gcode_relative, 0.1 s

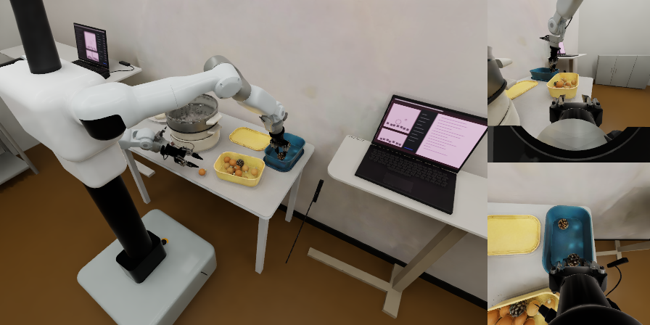R 668 -445 71, 29 -9 -95, 2 -100 10, 38. L 369 -141 81, 33 -89 -31, -94 -35 0, 57. Camera -252 -836 913, 61 42 -68, 57 -82 0

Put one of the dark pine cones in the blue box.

T1 G91 G1 X0.8 Y0.0 Z-4.1 A0.0 B0.0 C0.0 S26.7
T2 G91 G1 X0.0 Y0.0 Z0.0 A0.0 B0.0 C0.0 S58.3
